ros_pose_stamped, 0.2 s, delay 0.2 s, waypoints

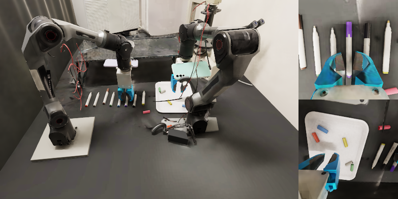R 193 -237 59, 12 2 -99, 6 100 3, 26. L 211 21 15, 22 0 -98, -13 -99 -3, 28. Camera -499 -22 569, 78 -8 -62, -11 -99 -1
right_pose: {position: {x: 0.1932, y: -0.2369, z: 0.0589}, orientation: {x: 0.032, y: 0.997, z: 0.014, w: 0.062}}
right_gripper: {position: 0.0263}
left_pose: {position: {x: 0.2112, y: 0.0212, z: 0.0147}, orientation: {x: -0.992, y: 0.067, z: -0.109, w: 0.008}}
left_gripper: {position: 0.0279}

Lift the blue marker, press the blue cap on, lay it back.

right_pose: {position: {x: 0.1931, y: -0.2382, z: 0.0592}, orientation: {x: 0.033, y: 0.997, z: 0.014, w: 0.068}}
right_gripper: {position: 0.0267}
left_pose: {position: {x: 0.2135, y: 0.0187, z: 0.0180}, orientation: {x: -0.991, y: 0.069, z: -0.113, w: 0.004}}
left_gripper: {position: 0.0276}
